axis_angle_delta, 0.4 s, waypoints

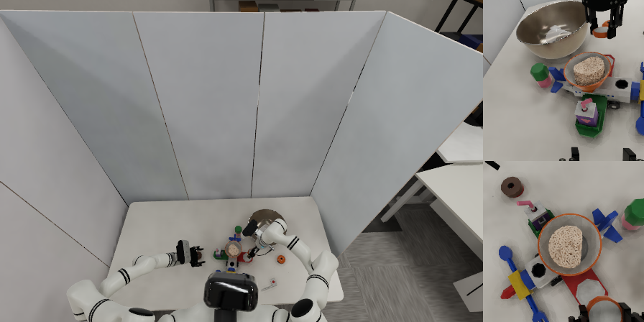R 349 -121 106, 7 27 -96, 78 -61 -12, 42. L 340 135 108, 32 -59 -74, -95 -17 -28, 55. Camera -84 -34 1295, 66 -4 -75, -4 -100 1

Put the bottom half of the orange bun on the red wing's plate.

right position: 0.5 2.0 -4.5; rotation: -0.96 0.27 0.07 13.2; gripper: 2.4
left position: 2.3 3.1 -2.8; rotation: 0.51 0.66 0.55 22.2; gripper: 5.6
